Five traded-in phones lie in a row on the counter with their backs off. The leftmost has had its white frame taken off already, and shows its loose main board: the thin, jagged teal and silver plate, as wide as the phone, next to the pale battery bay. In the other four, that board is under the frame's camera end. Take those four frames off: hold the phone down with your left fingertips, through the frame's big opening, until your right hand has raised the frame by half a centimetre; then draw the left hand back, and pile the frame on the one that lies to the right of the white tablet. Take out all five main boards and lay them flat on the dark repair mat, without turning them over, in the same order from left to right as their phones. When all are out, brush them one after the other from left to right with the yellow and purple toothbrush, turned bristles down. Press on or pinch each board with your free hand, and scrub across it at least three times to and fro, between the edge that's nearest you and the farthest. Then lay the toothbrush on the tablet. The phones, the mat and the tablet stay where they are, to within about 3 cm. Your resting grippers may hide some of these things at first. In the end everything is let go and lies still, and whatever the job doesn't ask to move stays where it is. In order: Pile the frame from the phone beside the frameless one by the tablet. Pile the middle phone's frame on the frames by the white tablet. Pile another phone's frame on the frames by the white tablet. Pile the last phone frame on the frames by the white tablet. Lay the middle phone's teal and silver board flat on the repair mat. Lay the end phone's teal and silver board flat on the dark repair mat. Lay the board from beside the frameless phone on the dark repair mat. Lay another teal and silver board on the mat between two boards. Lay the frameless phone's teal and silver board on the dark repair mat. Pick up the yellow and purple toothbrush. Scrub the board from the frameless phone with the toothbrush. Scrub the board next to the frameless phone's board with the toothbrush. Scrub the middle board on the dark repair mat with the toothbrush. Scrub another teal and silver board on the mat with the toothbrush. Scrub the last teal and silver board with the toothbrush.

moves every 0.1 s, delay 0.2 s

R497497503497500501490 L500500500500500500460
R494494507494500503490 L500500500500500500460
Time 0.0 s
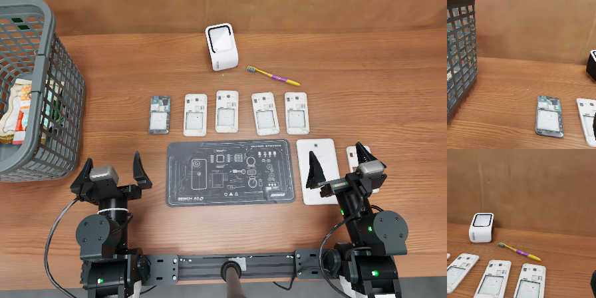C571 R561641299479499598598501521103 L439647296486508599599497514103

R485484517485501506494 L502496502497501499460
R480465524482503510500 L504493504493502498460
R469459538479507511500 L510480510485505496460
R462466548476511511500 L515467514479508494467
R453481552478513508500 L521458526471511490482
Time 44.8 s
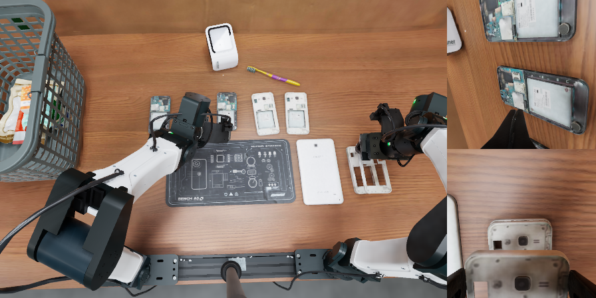C571 R603682310499597523600500503069 L485677334513576564491565425000

R502506507 L496481504505499499500
R503500509503500501490 L496484504504499499500
R503498510503500501490 L495488503503499499500
R503497510503500501490 L495488503
R503496510503500500490 L496488503
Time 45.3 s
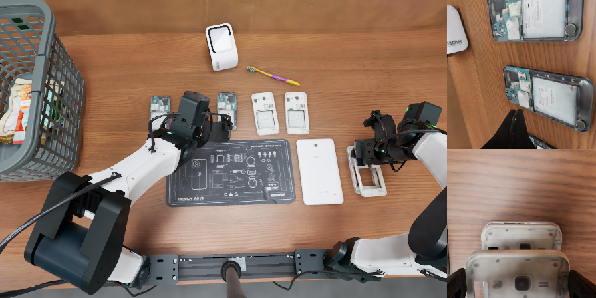C571 R602688309498598522600501506069 L485676334513575565491567426000

R503496510503500500490 L497488502
R503496510503500500490 L497488502
R504496510504500500490 L497488502
R504496510503500500490 L497488502
R503496509503500500490 L497488502
R503496509 L497491502
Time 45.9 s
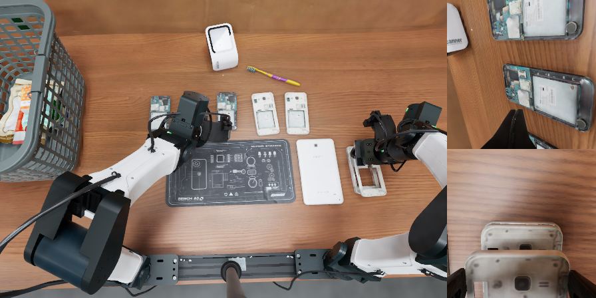C571 R602688309498597523600501506069 L485675335513574566492567426000

R503496509 L498496501
R503496509
R503496509
R503496509
R503496509
R503495508
R503495508
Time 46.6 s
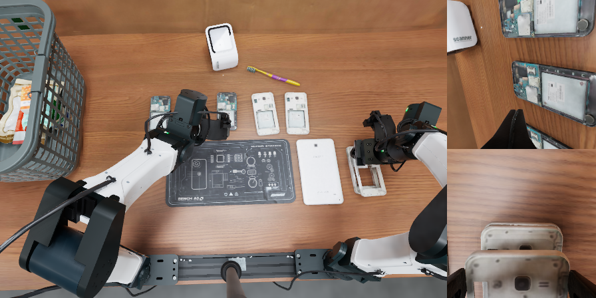C571 R602688309497597523600501506069 L484673335513573567493569428000

R504495508
R504495507
R504494507
R504494507
R504494507
R504494507
R504494507
R503499507
R502505506502501500490
R500511503
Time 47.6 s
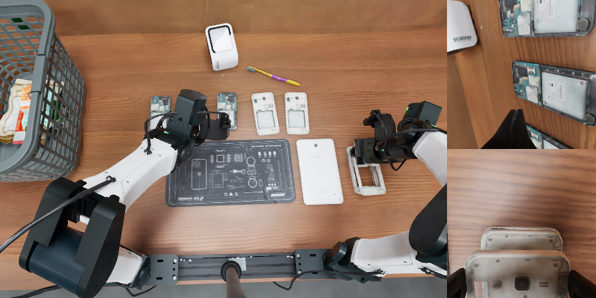C571 R602688311498597524600501506069 L484673335513573567492569428000

R498515500
R497515497
R496516493
R495514491497501502490
R494512489496501502490
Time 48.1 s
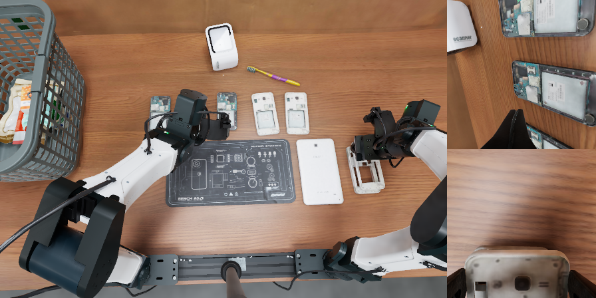C571 R604690314499596528600499506069 L484673335513573567492569428000

R494509490497501502490
R494508490497501502490
R494508490497501502490
R494508490497501502490
R494508490497501502490
R494508490497501502490
R496506492
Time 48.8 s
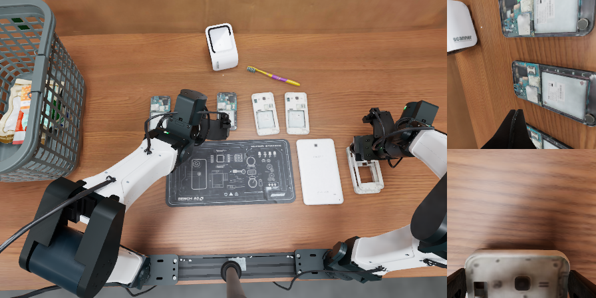C571 R603692313498596527600500506069 L484673335513573567492569428000

R496505494
R496504494
R496504494
R497504494
R497504494
R497504494
R497504494
R497504495
R497504495498500501524
R497504495498500501524
R497503495498500501516
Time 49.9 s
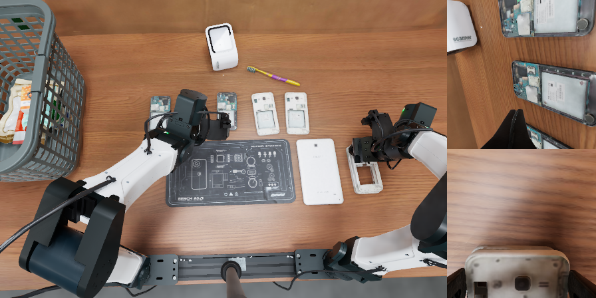C571 R603692313498596527600500506076 L484673335513573567492569428000

R498501498
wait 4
R502484507503500498500
R505468513505500497500
R503452518506500496500
R502438525509500495500
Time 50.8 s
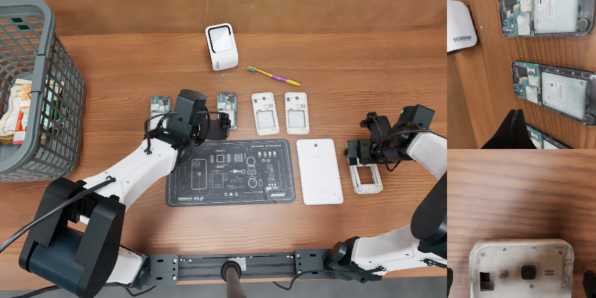C571 R601693309496598522600503505092 L484673335513573567492569428000

R487445535508499495500
R469459539504499496500
R450478544500499497500
R442491547498501498500
R439501548495503498500
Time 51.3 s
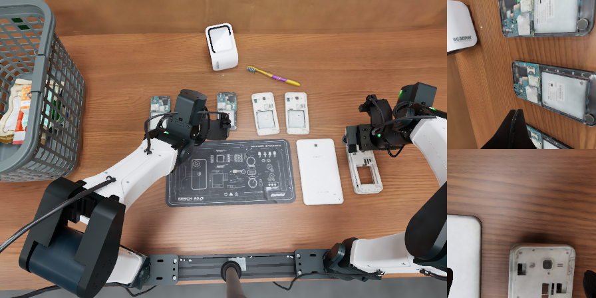C571 R591678319496597523599502510092 L484673335513573567492569428000

R439503547494505497500
R439497551497505496500 L505500500
R438493554499505496500 L510501500
R437490556500504496500 L525502500499500499500
R436491556500504497500 L538503500
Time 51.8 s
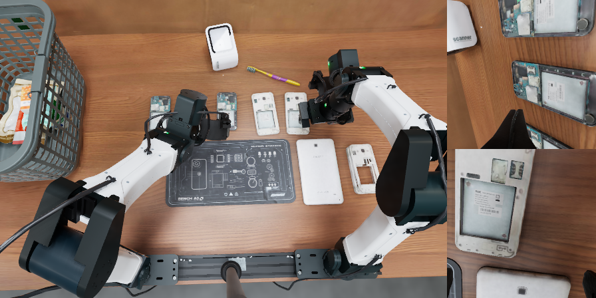C571 R562682336495599510599503513092 L484673335513573567492569428000

R439496553501503497500 L557504503499499498500
R443500549502503498500 L566506505498497497500
R457509537503503498500 L571509505498495497500
R468517528504503498500 L572509506499494496500
R482516516504502498500 L565514508500494497500
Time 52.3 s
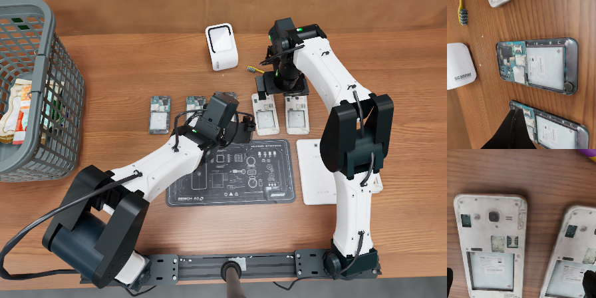C571 R537684354497600504599503512092 L506675333518575563490565425000

R490511511504501498500 L557519510500494497500
R495502509504501498500 L543524511500494499500
R497499508504500497500 L533526511500495500500
R498499507503500497500 L523521509501496500500
R498499507503499498500 L517516507501497500500
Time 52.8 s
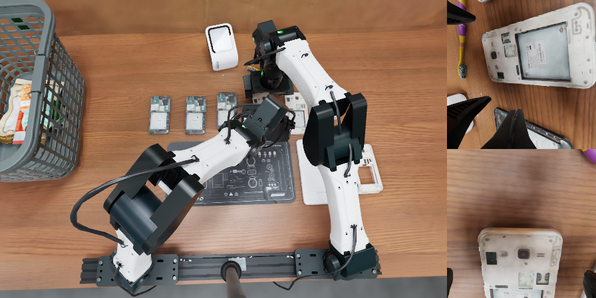C571 R533689356497600504600502510092 L528681336518576562494564424000

R497497508504499498500 L512509505502497500500
R497496507504499498500 L511505505502498500500
R497496507504499498500 L510504504
R497496507504499498500 L510504504
R497496507504499498500 L509506502
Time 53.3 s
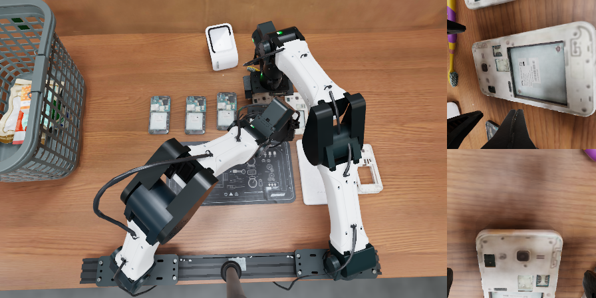C571 R533690356498600503600502509092 L529684337517576562496564423000

R497496507504499498500 L509506502
R497496507504499498500 L509506502
R497496506503499499500 L509506502
R498496506 L509506502
R500498505 L509506502
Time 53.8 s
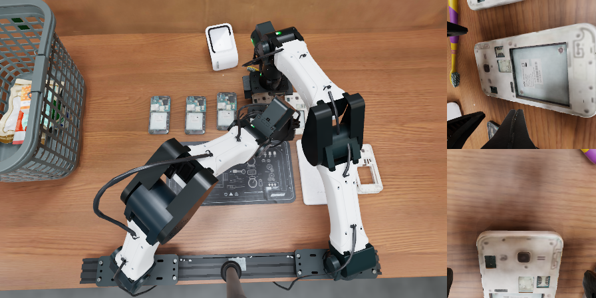C571 R532689356499600505599500510092 L529684337517576563496564423000

R501500503 L507505501
R501501501 L504502502
L502499503
L502498503
L502499502
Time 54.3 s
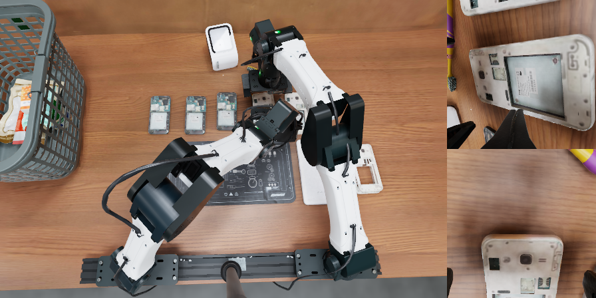C571 R532689357499600506599500510092 L531686337516576563496564424000

L501500502
hold
hold
hold
hold
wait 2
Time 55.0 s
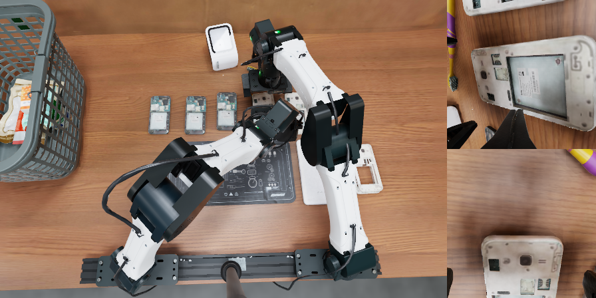C571 R532689357499600506599500510092 L531686337516576563496565424000

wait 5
R501504500 L502503501
R501508500 L504506502
R502512499 L507511503
R503517496 L508514503
R504520492497500499500 L509514502
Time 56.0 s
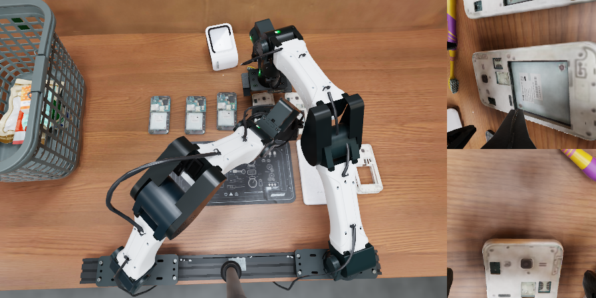C571 R531689359498600509599501510092 L533687338516575564496565424000

R504519492497500498500 L508514502
R504517493 L506513501
R503516493 L504512501
R503514492497500499500 L502511499
R503512492497500499500 L502509499
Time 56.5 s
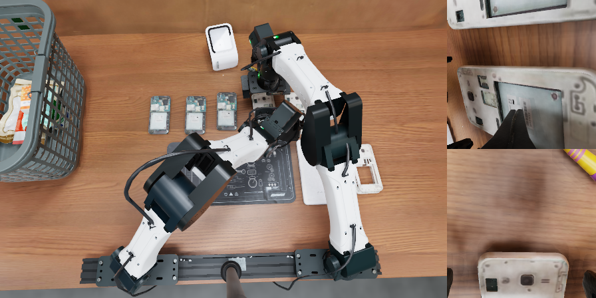C571 R532693359499600509599500510092 L535693340516575564496565424000

R503510492497500499500 L501507498
R503509492497500499500 L500507497
R502509493 L500507496
R502508493 L499507496
R502508493 L499507496
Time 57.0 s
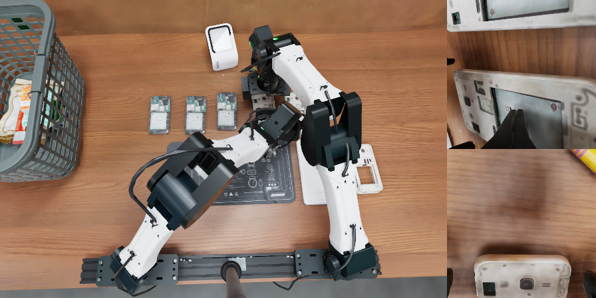C571 R532694359499600509599500510092 L536694341516574565497566425000

R503508493 L499507496
R503508493 L500507496
R502508493 L500507496
R502508493 L499506496
R502508493 L499506496
R503508493 L499507496
R503508493 L499507496
R502508493 L499507496
R502508493 L499507496
R502508493 L499507496
R503508493 L499506496
R503508493 L499506496
R502507495 L499506496
R501506496 L499506496
R501505496 L499506496
R502505496 L499506496
R502505496 L499506496
R501505496 L499506497
R501505496 L499505497
R501505496 L499505497
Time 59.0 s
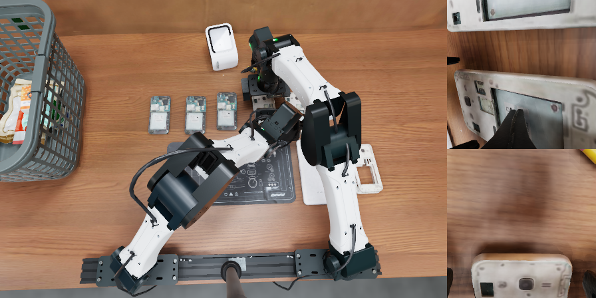C571 R532695358499600508599500510092 L536694341516574565497566425000

R503507496499500500470 L499505497
R504509496498500500470 L499505497
R504507495498500500484 L499505497
R504506495498500500493 L499505497
R504506495498500500493 L499505497
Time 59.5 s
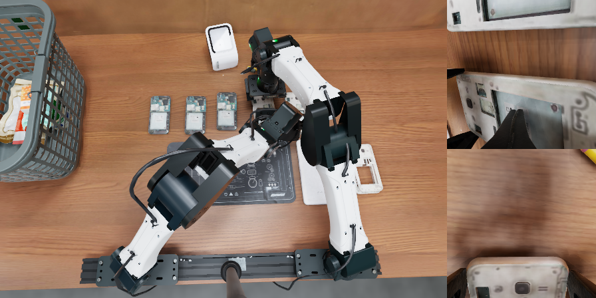C571 R532695358499600508599500510070 L536694341516574565497566425000

R504506495498500500493 L499505497
R504506495 L499505497
R504506495 L499505497
R504505495 L499505497
R504505495 L499505497
R503487496500500500490 L499505497
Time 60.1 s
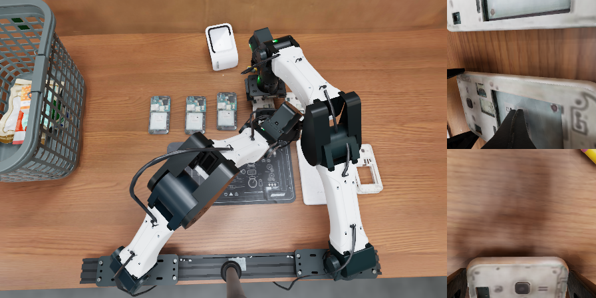C571 R532695358499600509599500510070 L536694341516574565497566425000

R503469498503500501490 L499505497
R503467498 L499505497
R503464498503500501490 L499505497
R502467501504500502490 L499505497
R501472503505500502490 L499505497
R501474504505500502490 L499505497
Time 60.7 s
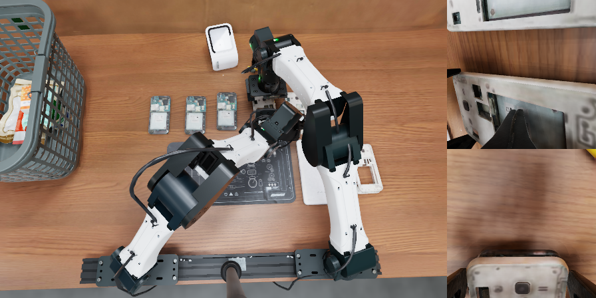C571 R533693356500600507599499510070 L536694341516574565497566425000

R501475503504500502490 L499505497
R501485501502500501490 L499505497
R502495500501500501490 L499505497
R502494500 L499505497
R502493499 L499505497
R502491501 L499505497
R502490501 L499505497
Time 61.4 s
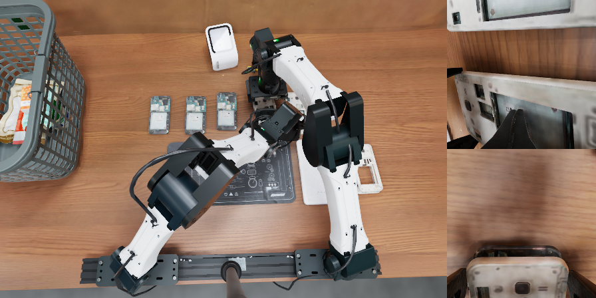C571 R533694356500600506599499511070 L536694341516574565497566425000

R501490501 L499505497
R501490501 L499505497
R502490501 L499505497
R502490501 L499505497
R501490501 L499505497
R501490501 L499505497
R502490501 L499505497
R502490501 L499505497
R502490501 L499505497
R502490501 L499505497
R501490501 L499505497
R501490501 L499505497
R501491501 L499505497
R501490501 L499505497
R501490501 L499505497
R501490501 L499505497
R501490501 L499505497
R501490501 L499505497
R502490501 L499505497
R501490501 L499505497
R501491502 L499505497
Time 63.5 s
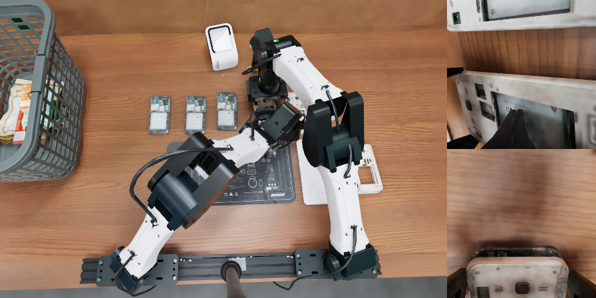C571 R533694356500600506599499511069 L536694341516574565497566425000

R500491502 L499505497
R500491502 L499505497
R499481505503501501490 L499505497
R498471508506501502490 L499505497
R497471510506500502490 L499505497
R498473510506500502490 L499505497
R498479509505500502490 L499505497
R498482508505500502490 L499505497
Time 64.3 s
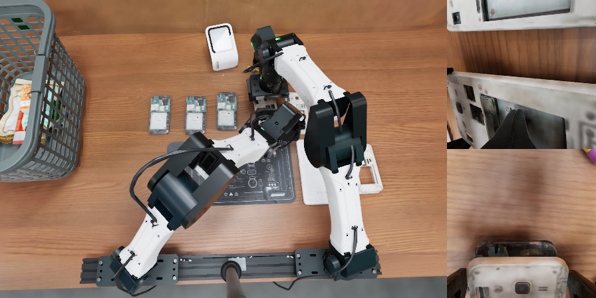C571 R533691356499600508599500511069 L536694341516574565497566425000

R498483508505500502490 L499505497
R499483507504500501490 L499505497
R499483507504500501490 L500487500500501499500
R498483507504500501490 L502468503502501497500
R498483507504500502490 L492454499502501497500
R498483507504500502490 L483440496503501496500
R499483508504500501490 L467432494505500496500
R499483507504501501490 L457427496507500496500
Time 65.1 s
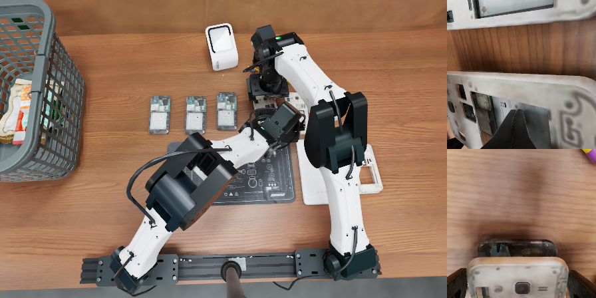C571 R533691356499600507599500511069 L533692337516578561494562422000

R502472510506501501490 L454434501507499496500
R504462512507500502490 L457444503507499497500
R516451509507500502490 L469459503506500498500
R525444507508500502490 L477468502505501499500
R542452491507501501490 L487470505506501499500
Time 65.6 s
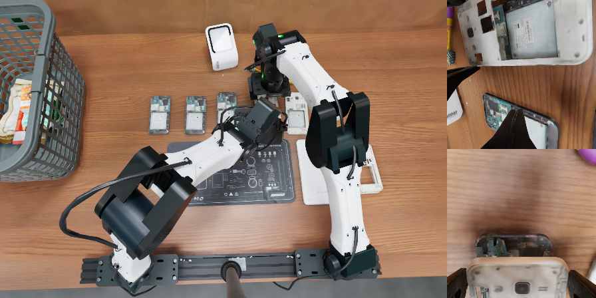C571 R535687356499600507599500510069 L518680332516578560496561421000

R555466475504500501490 L492468508507500498500
R563483459500500500490 L494465511508500497500
R565493455 L495465511508499497500
R563497453498498500490 L495465511508499497500
R561496453 L495465511508499497500
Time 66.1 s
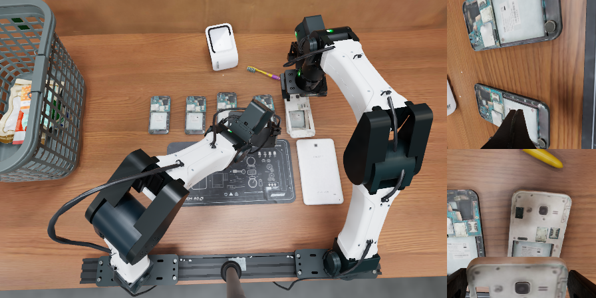C571 R559675344500599511600500506069 L516681330515580558493560420000

R561493455500497500490 L495465511508499497500
R561491456500497501490 L495465511508499497500
R559492459501497501490 L495465512508499497500
R557494461501496501490 L495465512508499497500
R546504467501495501490 L495468511507499497500
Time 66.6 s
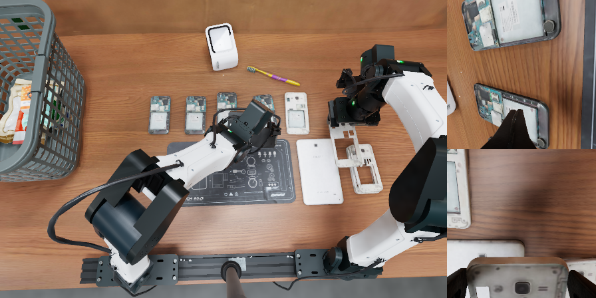C571 R588674323500600508600500501069 L516681330515579559493560420000

R536513474501494501490 L496472509506499497500
R518526485501494501490 L497473509506499497500
R506533493500494501490 L497473509506499497500
R498527498500496502490 L497473509506499497500
R497523498499497503490 L497473509506499497500
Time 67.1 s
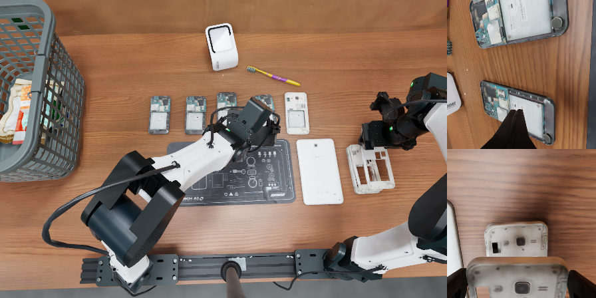C571 R604680313501599510600499503069 L515679331516579559493561421000

R497517498498499503490 L497473509506499497500
R496514498497499503490 L497473509506499497500
R496510499497499503490 L498476508506499497500
R497509500498500503490 L500486505504499499500
R497509500498500503490 L500494503
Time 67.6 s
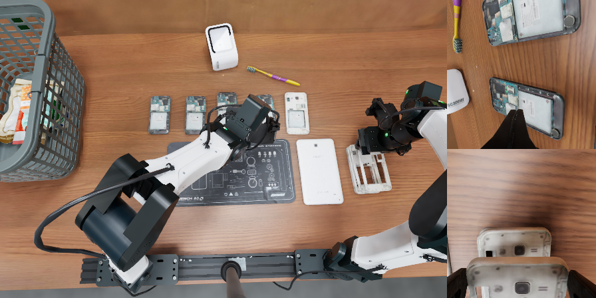C571 R604683313501599511600499505069 L514674332517576562495564423000

R497509500498500503490 L500497503
R497509500498500503490 L501497503
R497509500498500503490 L501497503
R497509500498500502490 L501497503
R497507501 L501497503
R498504501 L501497503
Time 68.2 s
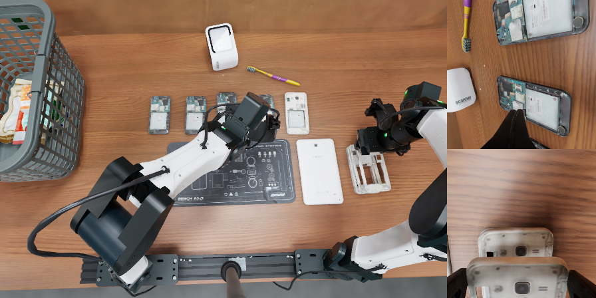C571 R603684312500600510600500505069 L514673332517576563495564423000

R498503501 L501497503
R498503500 L501497502
R498503500 L501497502
R498503500 L502497502
R498503500 L502498502
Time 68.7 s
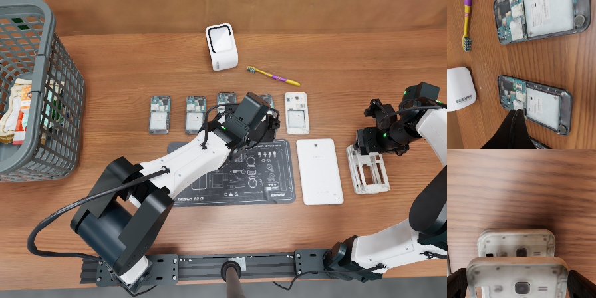C571 R603685313500600510600500505069 L514673333517576563496564424000

R498503500 L502498502
R498502500 L502498502
R498502500 L502498502
L502498502
L502498501
L502499501
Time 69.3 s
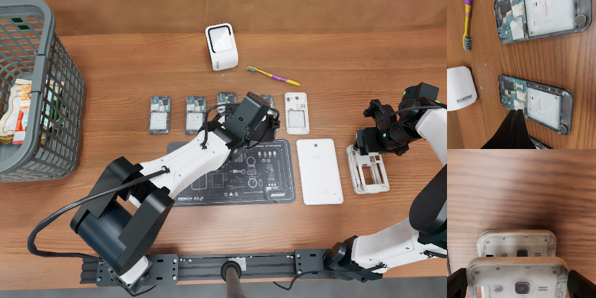C571 R603685312499600509600500505069 L514673333517576563496565424000

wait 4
R499504502
R499508503
R498511502
R497513501
R497511500
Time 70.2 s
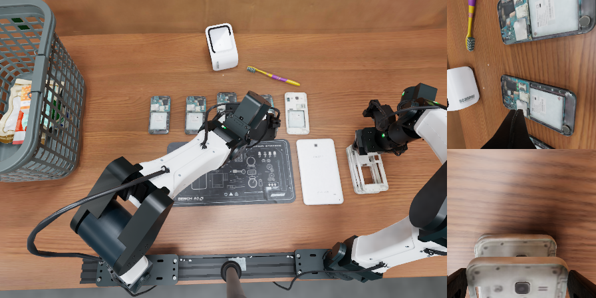C571 R603688313499600510600500505069 L514672333517575564496565424000

R498510500
R498505500
R498502501
R498502500
R498502500
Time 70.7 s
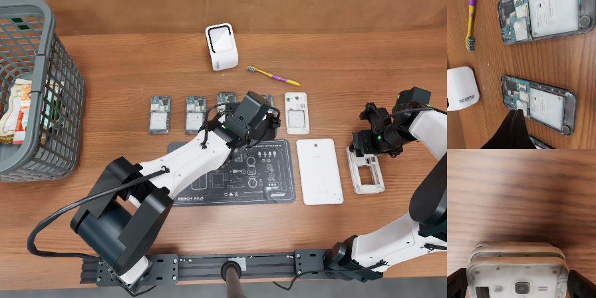C571 R603691313499600509600500505069 L514672333517575564496565424000

R498502500
R498502500
R498502500
R498502500
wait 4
R499501500500500501524
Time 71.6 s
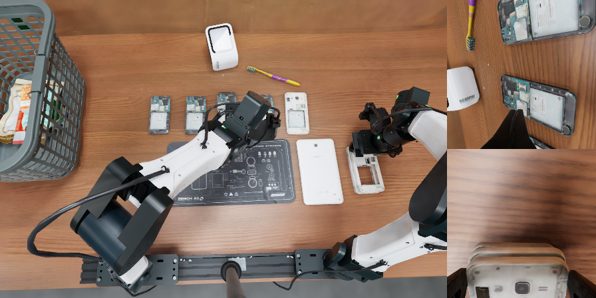C571 R603691313500600509600500505069 L514672333517575564496565424000

R499501500500500501524
R499500500499499501516
R502496501
R503494502
R503493502
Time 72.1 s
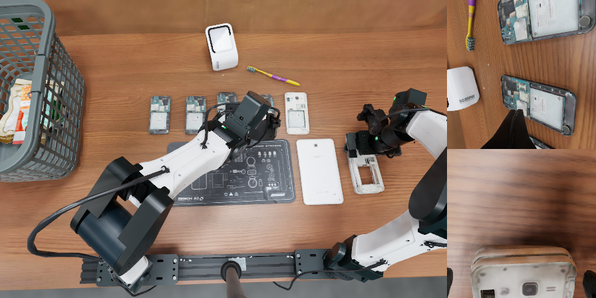C571 R602693313498600508600502505092 L514673333517575564496565424000

R504493502
R504493502
R506478508504499497500
R509463515507499496500
R507449519508499496500
R507437524509499495500
R495441532509500495500
R484453538508501496500
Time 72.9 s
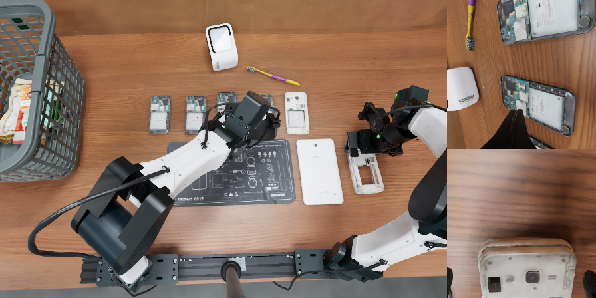C571 R601687313497600506600503505092 L514673333517575564496565424000

R468470546505502497500 L505501500
R460484551503504498500 L511501500500501500500
R456497554500506498500 L527503501500503500500
R456501553498508498500 L542505500500504501500
R458496557501508497500 L559508500499505501500
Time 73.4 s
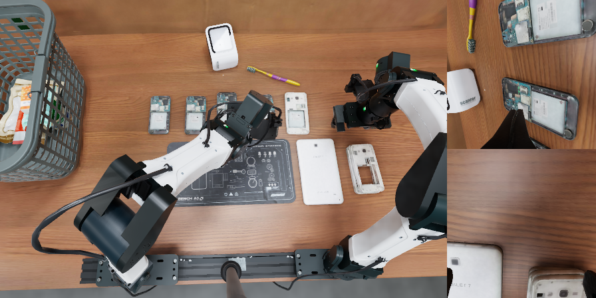C571 R584680330496600508600503507092 L518673334518575564495566425000

R458490560503508496500 L567511500499505502500
R462491556504508496500 L565515502499503501500
R466495552505507496500 L559519504500502501500
R478504536504506496500 L543523506
R487510525504505497500 L531526506
